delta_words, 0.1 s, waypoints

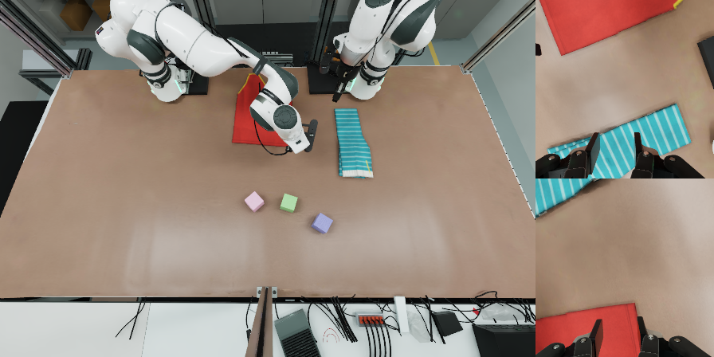R 103 830 478, 18 93 32, -21 36 -91, 40. L 272 689 598, 0 100 1, 40 -1 92, 39. Camera 937, -1 94 33, 100 2 0

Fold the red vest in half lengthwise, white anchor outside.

R left 10 down 7 away 12 tipnear 3 cw 13 tipleft 3 open 1 L left 40 down 39 away 43 cw 10 open 1
